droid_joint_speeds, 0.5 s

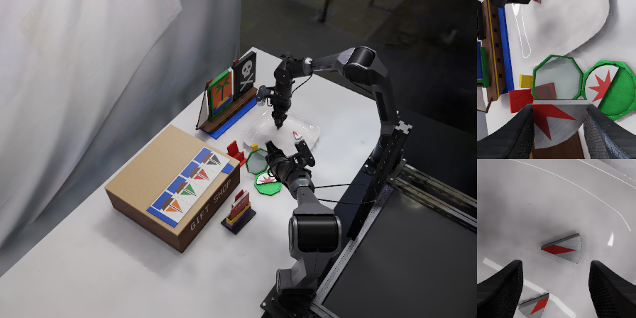R joints 8 118 -80 2 59 -15, 382 -236 58, -1 1 -100, 36 -93 -1, 50. L joints -52 81 -41 28 13 34, 243 21 168, 51 -50 -70, -72 19 -67, 38. Camera -109 693 1158, 36 -49 -79, -81 -59 0

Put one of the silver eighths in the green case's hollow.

[0.00, 0.00, -0.01, 0.00, 0.00, 0.00, 0.49, -0.03, 0.29, -0.28, -0.20, 0.37, -0.42, 0.72]
